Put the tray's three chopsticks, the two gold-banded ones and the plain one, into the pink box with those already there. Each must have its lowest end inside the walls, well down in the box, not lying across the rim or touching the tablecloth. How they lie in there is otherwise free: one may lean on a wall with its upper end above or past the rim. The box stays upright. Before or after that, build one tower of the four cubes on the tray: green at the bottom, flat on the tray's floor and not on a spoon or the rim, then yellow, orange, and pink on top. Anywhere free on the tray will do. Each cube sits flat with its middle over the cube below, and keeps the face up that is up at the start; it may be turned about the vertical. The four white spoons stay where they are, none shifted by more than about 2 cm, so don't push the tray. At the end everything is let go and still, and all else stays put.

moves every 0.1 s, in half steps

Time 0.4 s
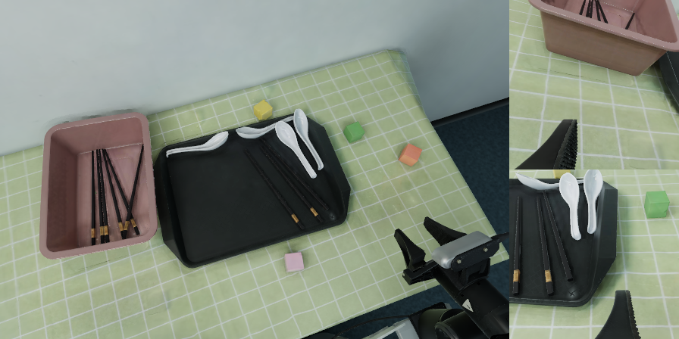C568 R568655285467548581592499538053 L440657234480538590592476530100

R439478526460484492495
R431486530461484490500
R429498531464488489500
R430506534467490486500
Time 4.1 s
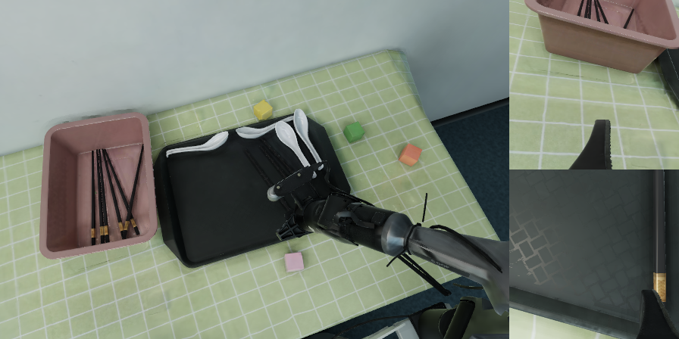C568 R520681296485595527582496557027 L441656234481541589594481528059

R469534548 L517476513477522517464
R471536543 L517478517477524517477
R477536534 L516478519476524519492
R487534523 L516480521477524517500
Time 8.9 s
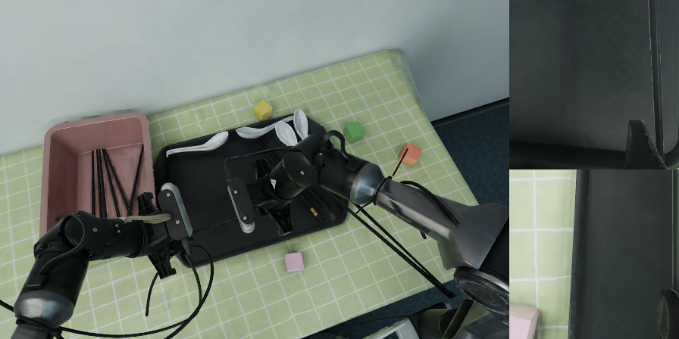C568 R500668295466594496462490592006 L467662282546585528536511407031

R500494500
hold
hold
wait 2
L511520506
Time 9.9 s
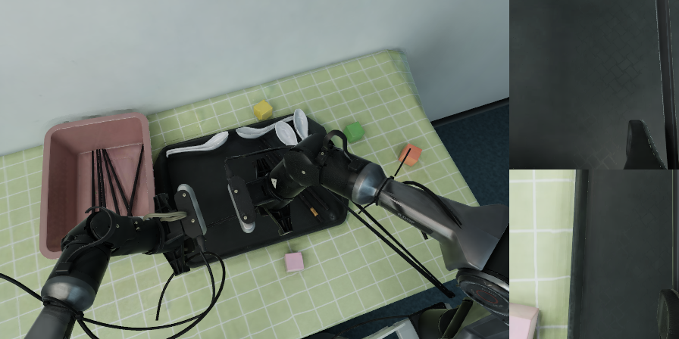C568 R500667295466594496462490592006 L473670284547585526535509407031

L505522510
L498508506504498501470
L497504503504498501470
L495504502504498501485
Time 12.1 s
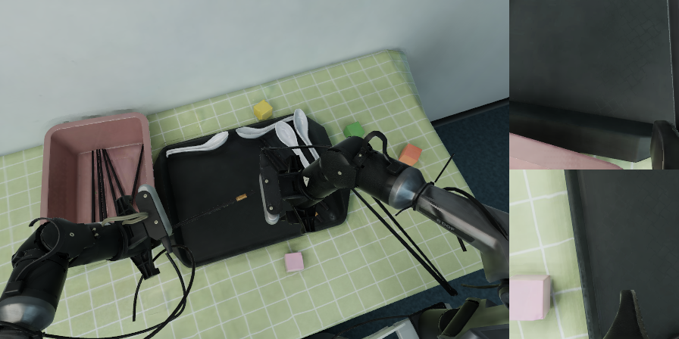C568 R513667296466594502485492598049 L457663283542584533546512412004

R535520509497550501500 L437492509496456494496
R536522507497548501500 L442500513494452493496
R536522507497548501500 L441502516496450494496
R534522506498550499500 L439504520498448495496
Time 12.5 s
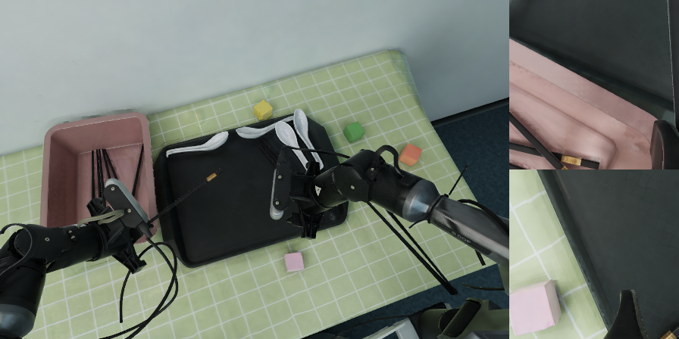C568 R518670296467594509511495599049 L448662285536584541566508426004

R533520508500550500500 L437506519498448495496
R532520506500548500500 L437506519498448495496
R533520504499548502500 L437506519496448494496
R531522503499548502500 L437506519495448496496
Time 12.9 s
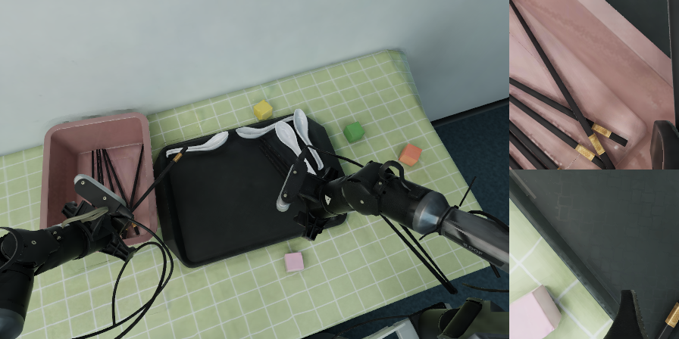C568 R523672297471594516539496592049 L438663289525584548585505447004

R531522503499546502500 L437508521495448496496
R529520502500546500500 L434508522497448497496
R529520502500544500500 L436508523498450495496
R520514503500532500500 L453506517499464497496
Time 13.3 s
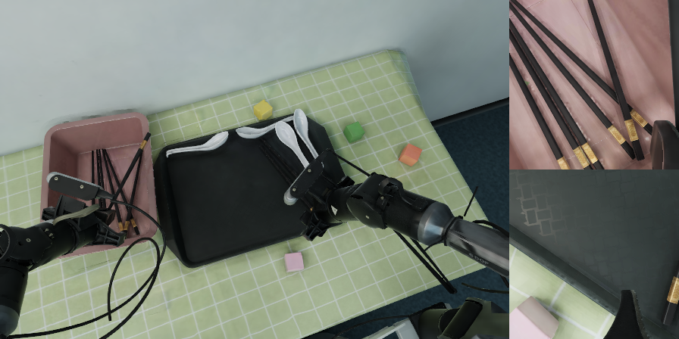C568 R528675297477595522561497579049 L429663292513585551596503471004

R518512503499526502500 L458504516499468497496
R516512502499524502500 L462504516499470497496
R517512500500524500500 L462504516501470498496
R515510501502520501500 L465504513501474498496
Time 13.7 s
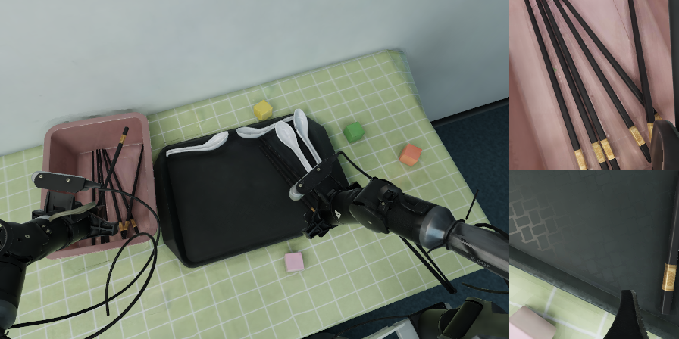C568 R530677297480595524572498569049 L424664294506585552599502486004

R510508502502516501500 L471504510500480500496
R508508501502514501500 L473504509500482500496
R508508501502512501500 L475504510500482500496
R508508501502512501500 L474504512500482500496
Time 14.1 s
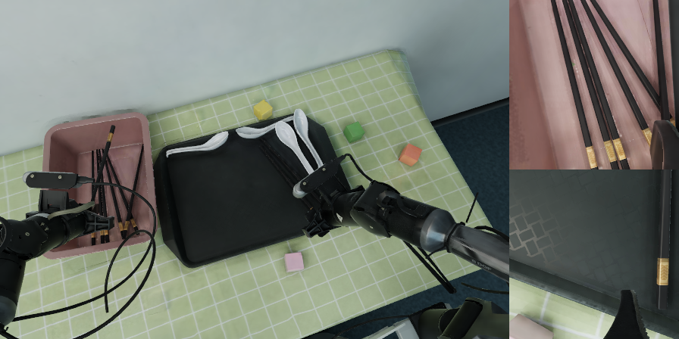C568 R532677297482595525577498564049 L421664295502586552600501494004

R508508501502512501500 L474502512500482500496
R506508500502508501500 L481502510502488501496
R504506501 L487500506502492501496
R502504501 L492502505
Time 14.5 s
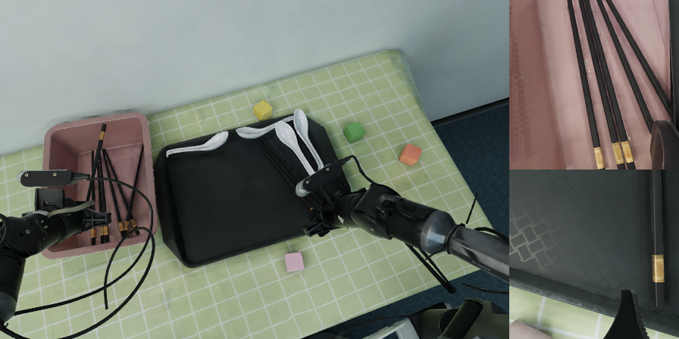C568 R533678297483595526581498559049 L419664296499586551600501501004

L494502504
L494502504
L494502504
L494502504
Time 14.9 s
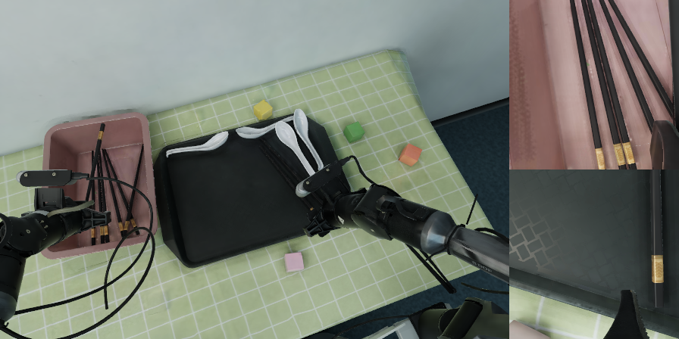C568 R533678297483595527581498559049 L419665296498586552600501502004

L497500503
hold
hold
hold
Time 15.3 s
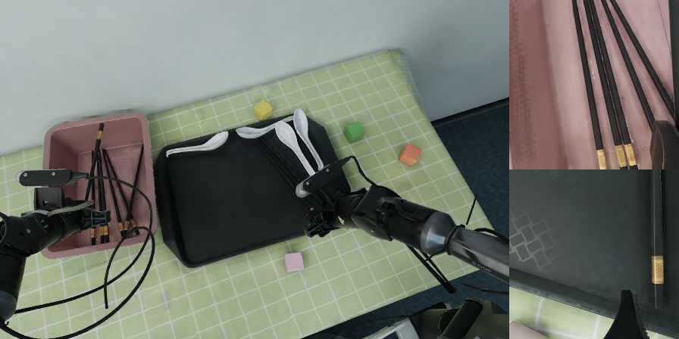C568 R533678297483595527580498559049 L418665296498586552600501502004

hold
hold
R490512515500500500473 L500512500496500499496
R477524532500500500473 L500526500492500499496
R468532546500500500486 L501538498488500498496
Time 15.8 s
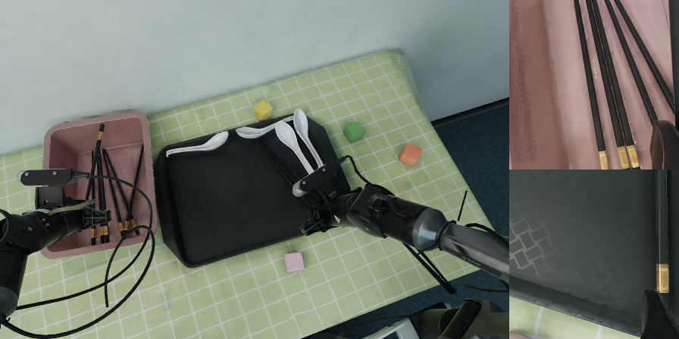C568 R531681299483595526580498559024 L418667297497587550600501503004

R465534555 L501544496485500499496
R471536549 L504546495485502499496
R477538538 L507548494484502498496
R486538525 L510548495484502498496
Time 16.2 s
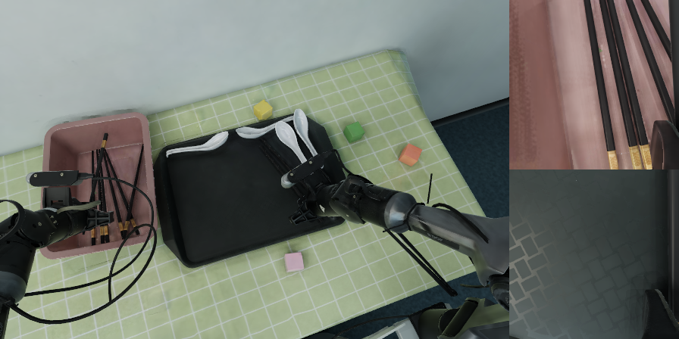C568 R527688304483595526580498560023 L416674296497590544600502504004

R491536518 L513548494482502497496
R496522516 L513544494482502497496
R500512511 L512542492484504498496
R502510507499502497477 L512528492488504498527
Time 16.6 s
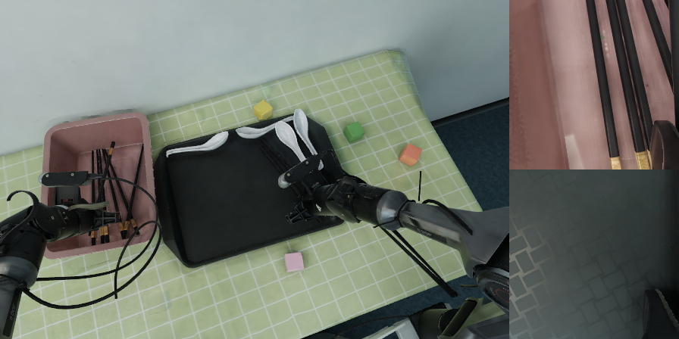C568 R526690306482594528580498560016 L416681296497593537600502503008

R504508506499502497477 L512516492493502497527
R503510503497502497492 L511506493494502498518
R504510501497502497494 L511504493494502498500
R504508501497500497494 L514504492494504498500
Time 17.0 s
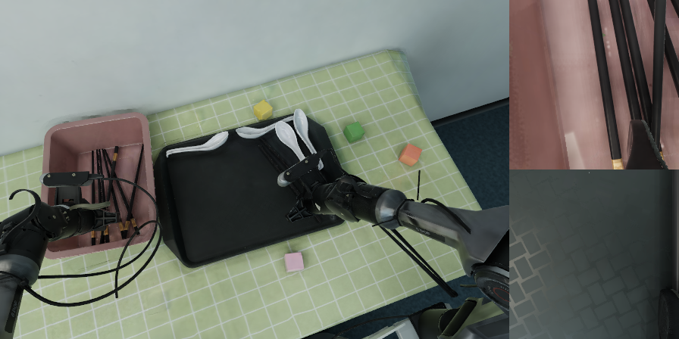C568 R525690307482594528580498560006 L416682296497593537600502504030

R506508500497500497494 L514504492494504498500
R507508498 L511504493
R498478493 L515472493
R489448489 L520440492
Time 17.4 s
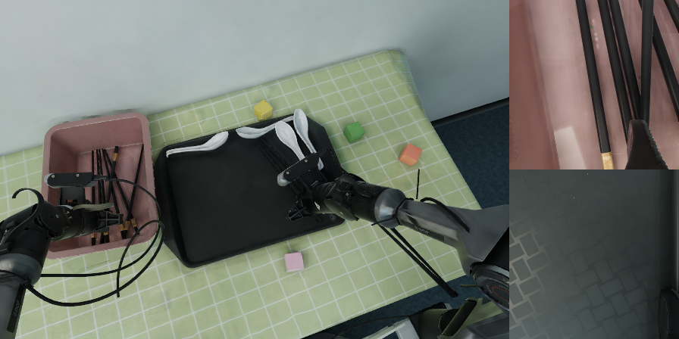C568 R526690307483595527580497560006 L418681295498594534600501502030

R474428484500484500494 L531412492502504501500
R458416482503470503494 L539396493504510500500
R451426484507456505494 L551418489506522500500
R452440484507452505494 L559442484509534499500
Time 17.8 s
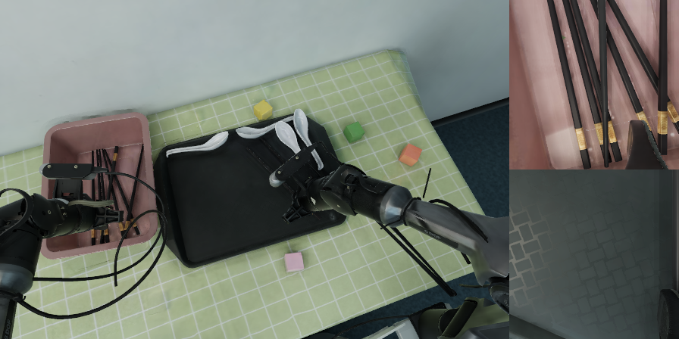C568 R522682305482596524572496569006 L424668294500594535600501497030

R457452484507450505494 L564468483509544499500
R459458485507450505494 L566484482510548497500
R458458487509450505494 L567492480510548497500
R456460486509450505494 L566492482511548498500
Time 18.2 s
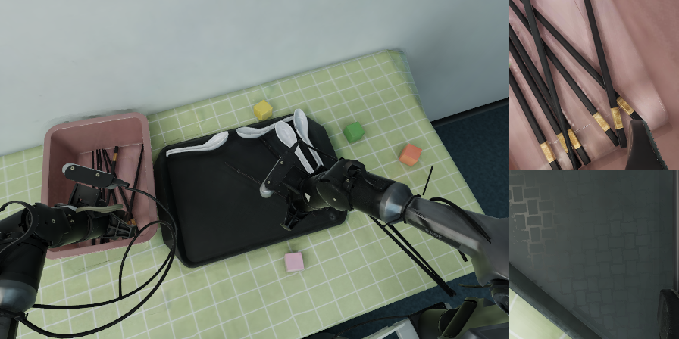C568 R517678302476595519551496586006 L434665291510592538596501472030

R457462484509450505494 L566490484511548498500
R459464485507450505494 L565488486513548499500
R459466483505450504494 L565488486513548499500
R459468483505450504494 L566490484511548498500
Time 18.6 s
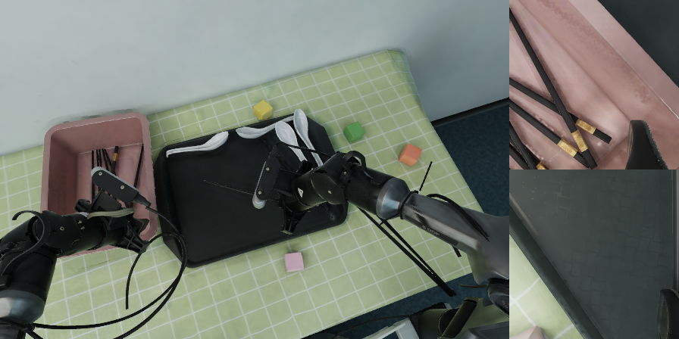C568 R513675300471595513526494596006 L444664289521590539585502448030

R459468483506450502494 L566490482511550498500
R459468483507450503494 L567490480510550497500
R462468482507452505494 L568492478510550497500
R462468482505454504494 L565492479510546497500
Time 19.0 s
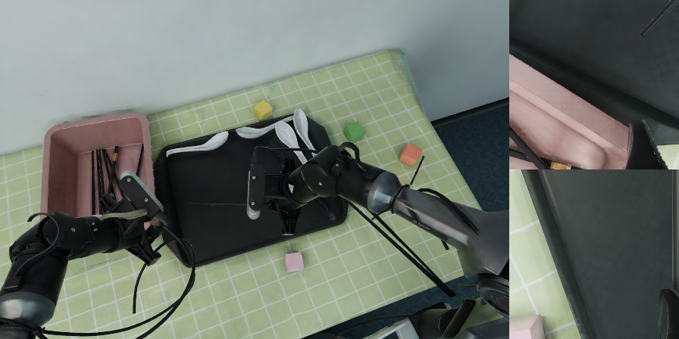C568 R507672298468595506496492600006 L455663286533587536565506424030

R471472485503466503494 L547492483507532498500
R473474486503470503494 L540492485507528498500
R475474486503472503494 L537492486505526498500
R475474486504472506494 L537494486505526498500
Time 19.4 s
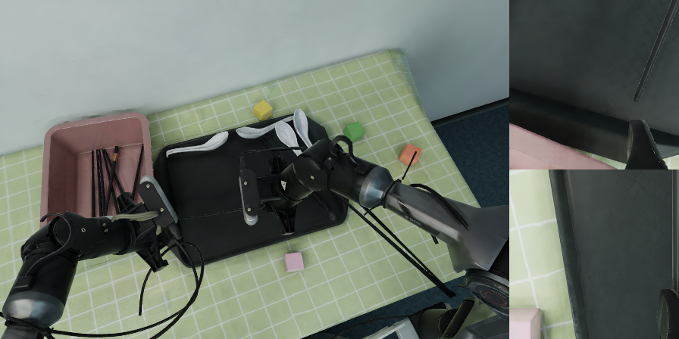C568 R505671297468595502482492598006 L460663285538586533553508416030

R477476487504476506494 L533494487503522497500
R481476489502480505494 L528494489503518497500
R480478490503482503494 L525494490503516497500
R480478490503484503494 L524494492503516497500
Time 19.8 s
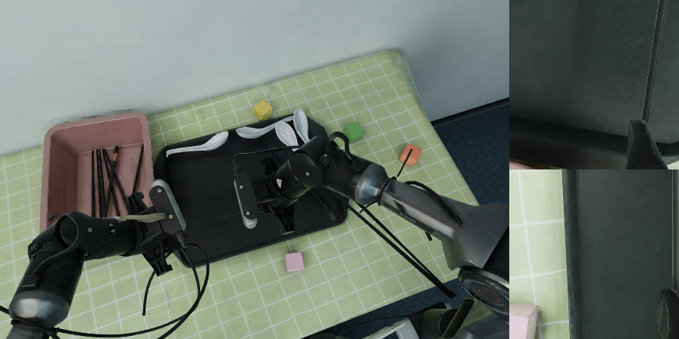C568 R503670296468595499470491595006 L464662283542586530543510410030

R481478489502484505494 L524496492503516497500
R483476489502484505494 L524496492503514497500
R486478491502488505494 L517496496501510496500
R488480493502492505494 L510496495501506496500
